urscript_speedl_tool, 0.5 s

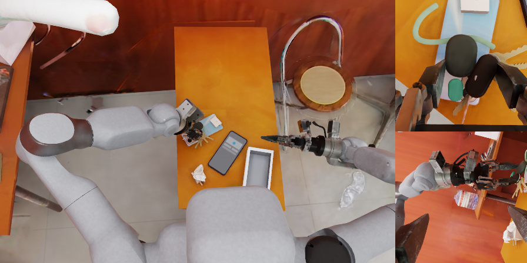R 209 1087 411, -99 -7 14, -2 94 34, 87. L -21 1216 491, 32 91 26, 64 -1 -77, 51. Camera 1273, -1 93 37, 100 1 0

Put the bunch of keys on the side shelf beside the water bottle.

speedl(in_tool([0.000, 0.000, 0.000, 0.00, 0.00, 0.00]), a=5) # right
rq_move(0) # right
speedl(in_tool([-0.157, -0.076, -0.124, 0.18, -0.01, -0.38]), a=5) # left
rq_move(224) # left
